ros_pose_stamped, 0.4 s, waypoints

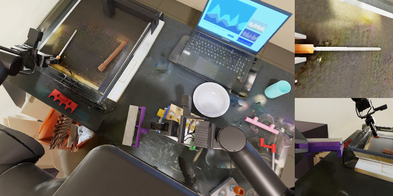R 244 66 194, -28 86 -43, 20 -39 -90, 8. L 321 652 61, 48 6 -88, 10 -100 -1, 32. Camera 166 16 899, 24 13 -96, 49 -87 0
right_pose: {position: {x: 0.2435, y: 0.0659, z: 0.1943}, orientation: {x: -0.831, y: -0.161, z: 0.065, w: 0.528}}
right_gripper: {position: 0.0081}
left_pose: {position: {x: 0.3211, y: 0.6525, z: 0.0612}, orientation: {x: -0.967, y: -0.047, z: -0.248, w: 0.017}}
left_gripper: {position: 0.0324}

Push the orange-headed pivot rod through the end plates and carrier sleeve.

right_pose: {position: {x: 0.2437, y: 0.0659, z: 0.1944}, orientation: {x: -0.831, y: -0.160, z: 0.066, w: 0.528}}
right_gripper: {position: 0.0000}
left_pose: {position: {x: 0.3263, y: 0.6521, z: 0.0506}, orientation: {x: -0.967, y: -0.045, z: -0.248, w: 0.015}}
left_gripper: {position: 0.0335}
